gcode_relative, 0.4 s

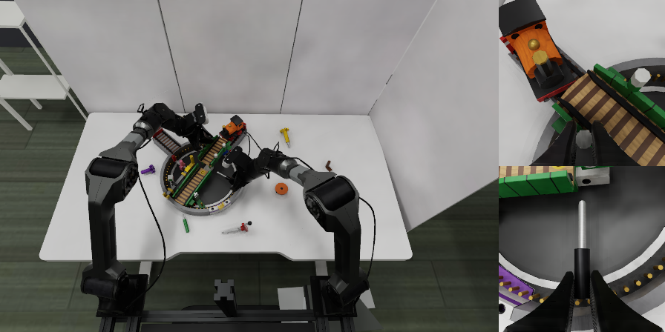R 355 -1 56, 13 52 -85, 85 -50 -18, 11. L 493 91 104, 17 -63 -76, -97 -26 -1, 11. Camera -106 -36 939, 51 -2 -86, 1 -100 3

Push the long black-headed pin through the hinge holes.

T1 G91 G1 X-0.5 Y0.3 Z-2.5 A0.0 B0.0 C0.0 S0.0
T2 G91 G1 X0.0 Y0.0 Z-0.7 A0.0 B0.0 C0.0 S0.0
